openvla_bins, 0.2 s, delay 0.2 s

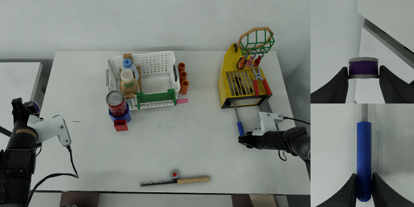R 320 132 845, -29 14 95, 96 8 28, 15. L -349 21 666, -31 -46 83, 10 85 51, 36. Camera 854, -3 -44 -90

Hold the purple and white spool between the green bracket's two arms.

128 133 126 127 128 128 1 128 128 128 128 128 128 71
